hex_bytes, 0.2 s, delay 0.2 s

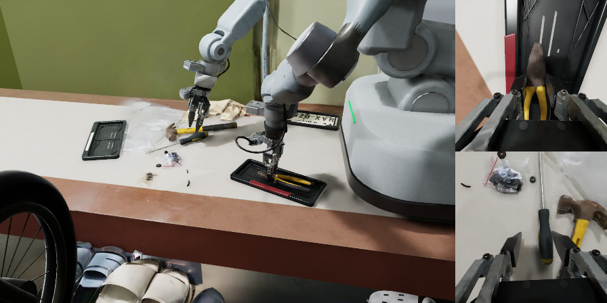R -126 683 1339, -26 95 -16, -55 -1 84, 49. L 136 723 1078, -1 100 2, 45 -1 89, 28. Camera 754, 0 51 86, 100 0 0

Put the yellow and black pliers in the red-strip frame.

80684D81E80B7E37EF8617F38078387FF800800FFF
